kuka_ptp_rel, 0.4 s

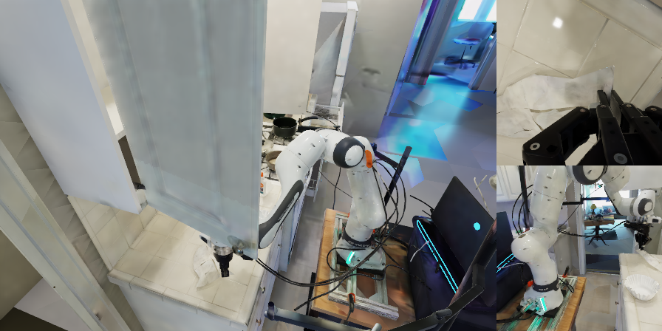R joints 3 24 39 -110 -20 129 24, 493 387 97, 3 2 -100, -47 88 0, 8. Camera 230 888 1041, 25 -75 -61, -95 -31 0

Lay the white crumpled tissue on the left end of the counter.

PTP_REL {A1 2.85, A2 2.20, A3 -3.47, A4 -2.87, A5 -4.74, A6 7.64, A7 4.39}
GRIP(0.5)
